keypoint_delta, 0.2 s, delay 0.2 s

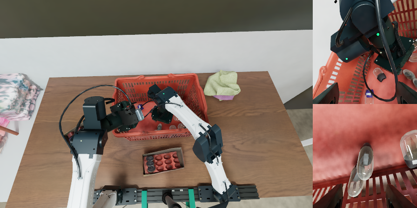R 27 796 308, -8 99 -9, 96 6 -28, 45. L -77 570 266, 65 49 59, 35 49 -80, 60. Camera 916, 0 89 46, 100 0 0

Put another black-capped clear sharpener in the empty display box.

R504513501507500497497498495 L500500500502502496499498504
